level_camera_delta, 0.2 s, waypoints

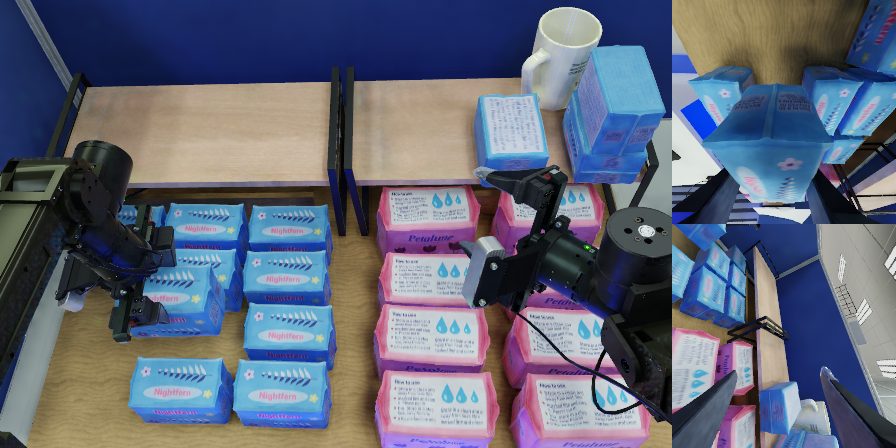R 123 586 394, -67 20 71, 14 -91 39, 88. L -249 693 355, 22 98 2, 1 -3 100, 58. Camera 859, -5 83 55, 100 6 0

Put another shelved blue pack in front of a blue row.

R607489547458564563500 L501572499502502497460
